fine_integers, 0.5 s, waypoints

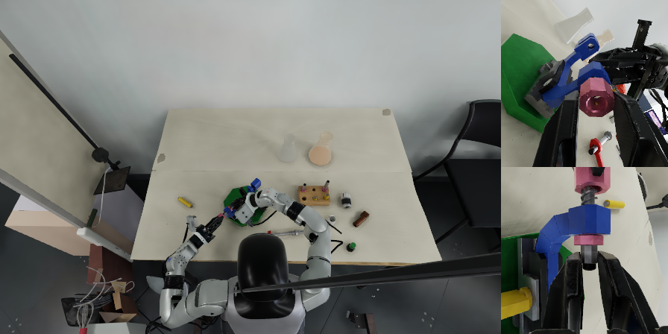R 325 97 109, 10 77 -63, 49 51 71, 12. L 279 147 107, 71 -70 1, -41 -41 81, 24. Camera -96 17 1053, 53 1 -85, -3 -100 -3
32467,9661,10926,-7631,-26164,-12849,1201,27868,14729,10687,16707,1440,10942,2363

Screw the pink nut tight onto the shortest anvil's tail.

32476,9587,10851,-7660,-26178,-12813,0,28031,14377,10579,16799,1392,10852,0
